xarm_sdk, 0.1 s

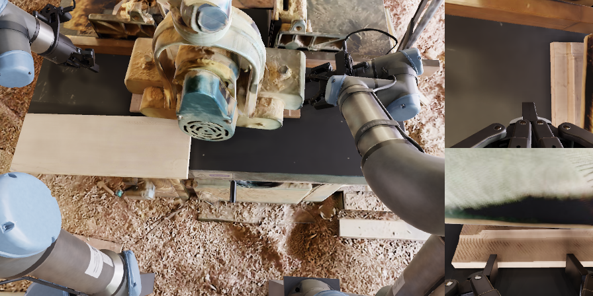R 621 -291 14, 0 84 -54, 100 0 -1, 71. L 628 331 106, 19 -32 -93, -2 -95 32, 0. Camera 103 -94 878, 35 4 -94, 5 -100 -3
right.set_servo_cartesian([620.7, -290.8, 14.2, -179.3, -57.2, 89.3])
right.set_gripper_position(688)
left.set_servo_cartesian([628.4, 331.1, 105.6, 160.8, -10.9, 2.5])
left.set_gripper_position(0)

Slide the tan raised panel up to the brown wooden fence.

right.set_servo_cartesian([620.7, -290.8, 14.2, -179.4, -57.2, 89.4])
right.set_gripper_position(682)
left.set_servo_cartesian([664.6, 355.1, 68.8, 156.7, -8.4, 3.5])
